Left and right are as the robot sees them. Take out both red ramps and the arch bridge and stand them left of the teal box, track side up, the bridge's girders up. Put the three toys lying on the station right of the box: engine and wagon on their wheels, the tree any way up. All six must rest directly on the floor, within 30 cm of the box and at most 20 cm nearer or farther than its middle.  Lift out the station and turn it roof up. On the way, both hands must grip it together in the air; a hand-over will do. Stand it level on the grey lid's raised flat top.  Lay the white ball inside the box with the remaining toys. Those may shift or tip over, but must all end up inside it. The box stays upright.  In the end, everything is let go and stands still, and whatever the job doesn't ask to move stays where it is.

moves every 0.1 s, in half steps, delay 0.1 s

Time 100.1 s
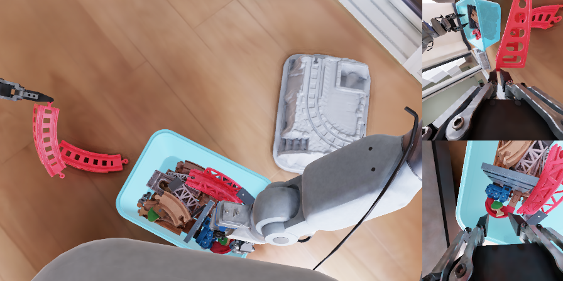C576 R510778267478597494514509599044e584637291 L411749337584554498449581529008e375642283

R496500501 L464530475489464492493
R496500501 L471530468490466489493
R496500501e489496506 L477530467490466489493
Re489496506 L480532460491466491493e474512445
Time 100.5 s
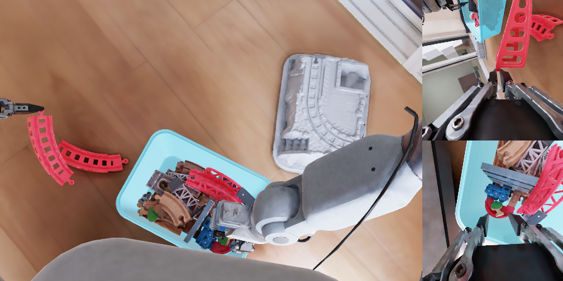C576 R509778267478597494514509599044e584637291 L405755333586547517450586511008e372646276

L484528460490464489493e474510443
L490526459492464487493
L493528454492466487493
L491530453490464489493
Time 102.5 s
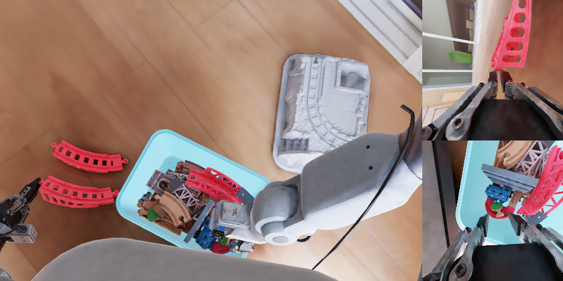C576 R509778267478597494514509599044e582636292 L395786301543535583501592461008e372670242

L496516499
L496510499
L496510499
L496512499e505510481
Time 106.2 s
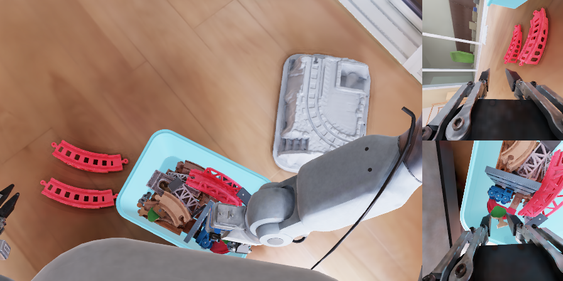C576 R508775266479598494512509599034e583637291 L390765291543535583500592461035e360648236

R499452496 Le498496488
R498452500e494452513 Le498496486
R498462498e486454514
R499476496 L504502497
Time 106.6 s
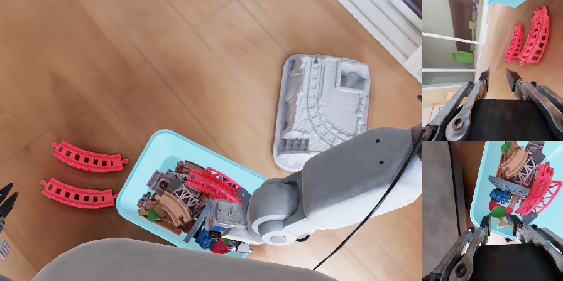C576 R507767266479598494512509599034e585630292 L389764292543535583500592462035e360648234

R501480494
R501480494
R502482498e487474508
R500484498e483474510
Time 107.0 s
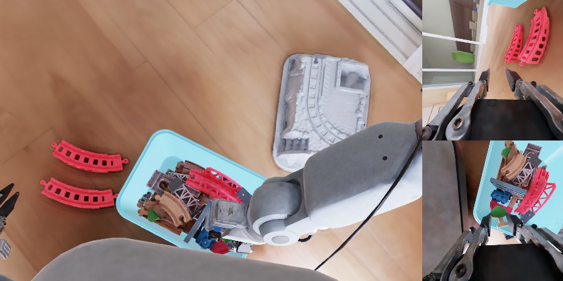C576 R507763266479598494512509599034e584625293 L390764292543534583500592462035e360648234

R500484498
R501484496 Le498496486
R499488496 Le498496486
R502494498
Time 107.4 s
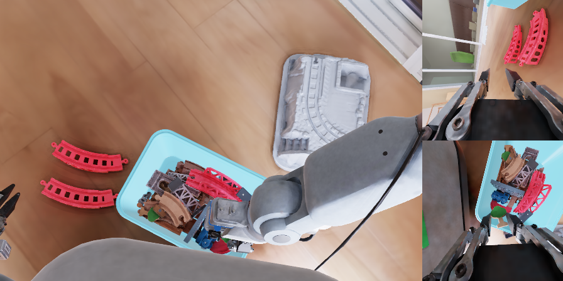C576 R507760266479598494512509599034e582622294 L390765291543535583500592461035e360648233

hold
Re492492503
Re492494503
hold
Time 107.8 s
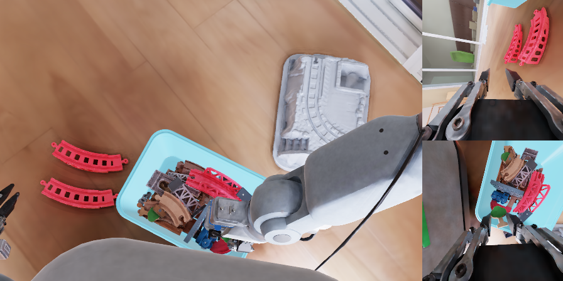C576 R507759266479598494512509599034e582621294 L390764292543534583500592462035e360648233

hold
hold
hold
hold
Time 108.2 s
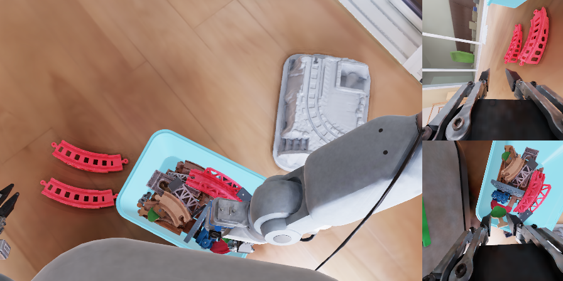C576 R508759266479598494512509599034e583620294 L390764291543535583500592462035e360647233

hold
R523492507500510500490 L526498512496498499500
R546484514502518500490 L550496527492496497500
R563482517504522497490 L568488539491496495500
R563482515502522500490 L571486542493496493500
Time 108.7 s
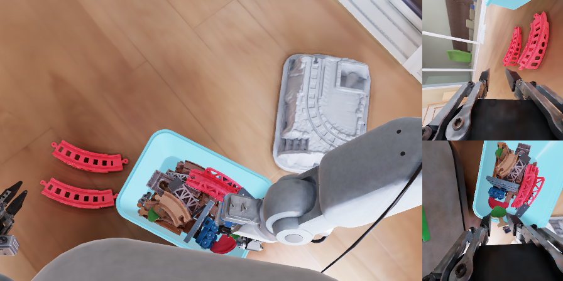C576 R513757268479598496520508598034e587617292 L395765294542539582501590457035e359645234

R563482515502524500490e550460467 L570486540493496493500
R542488510502516500490e524470482 L546490528495498497500
R540488510502514500490 L547488530495498497500
R553486515502520500490 L555492533491498495500
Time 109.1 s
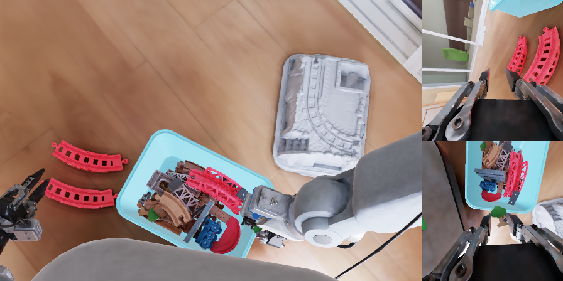C576 R524754270479598501533506594034e596611286 L407764300541542581505588452035e358643236

R563484519502524498490 L571484542493496493500
R540490510500516500490 L545486530495496497500
R532496514502516500490 L548486527495498495494
R539502517504520499490 L555492533492498497494
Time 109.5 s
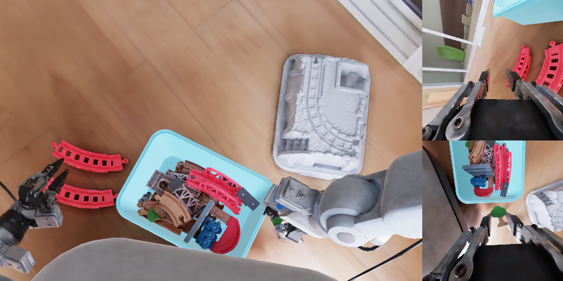C576 R534752274480598505545505589034e604607279 L417763305541546579508584447034e358643238

R548502521504524499490 L571486542493496495500
R532502514502516500490 L549486529495498495500
R527510518504516499490e525512474 L550488525493500495500
R527518522504520499490e526522472 L557492528488498498500e502508498
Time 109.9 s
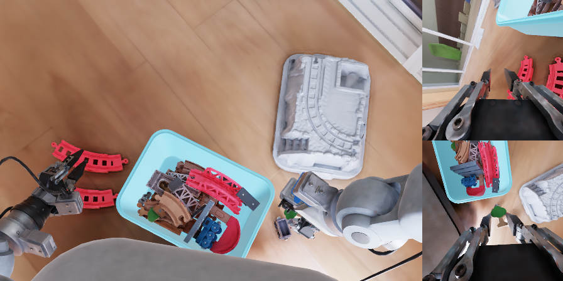C576 R541752277481598510556503583034e610607273 L427763310541550576511581442029e359644239

R532522526504524499490 L574484536487498496500e504514497
R519512520504516499490 L552486523493500497500
R515520518504516499490 L551488517490502499500
R514530524504522499490 L561494518482502501500
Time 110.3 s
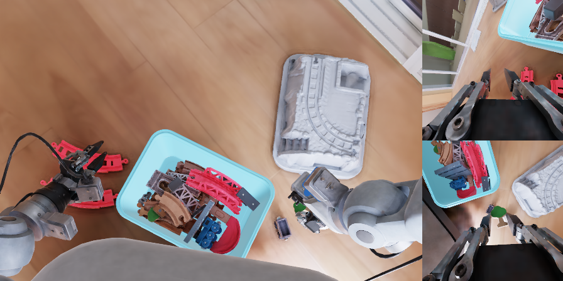C576 R545756281483597515568500573034e614611270 L439763314540558570510574433029e359646239

R520536527506524499490 L579482527483504496500
R511522521504514499490 L551484519492502497500
R509534519504518499490 L550486513486504500500
R507552531508526499490 L563496503474508504500
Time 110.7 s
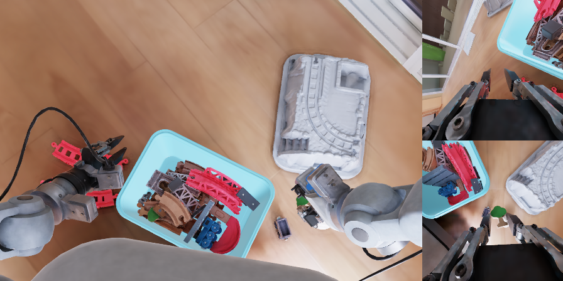C576 R548761284486597520577498564034e614617269 L449762316542565563509566426029e360648241

R506550525506522499490e499560496 L565482515482508501500
R502552528506522499490e497562494 L558484508482508501500
R505560536508528499490 L556492498474510504500
R504552528506522499490 L549488503480508503500
